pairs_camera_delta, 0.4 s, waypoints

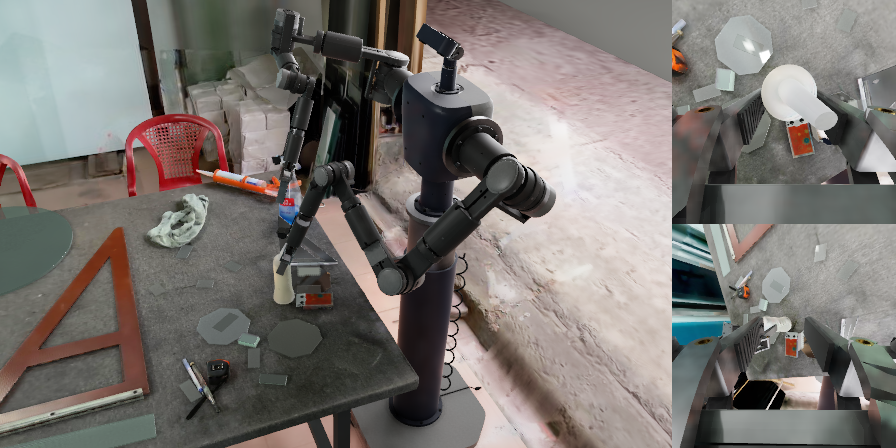R -163 -74 1868, -25 96 11, -2 -12 99, 47. L -152 119 1839, -36 73 58, 20 -55 81, 48. Camera 1302, 0 -83 -56

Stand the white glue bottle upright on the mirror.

R: position x=+1 y=+2 z=-1 rotation rx=-0.1 ry=+0.0 rz=-0.1 grip=+2 | L: position x=+42 y=-111 z=+21 rotation rx=+0.5 ry=+5.3 rz=+4.1 grip=-7
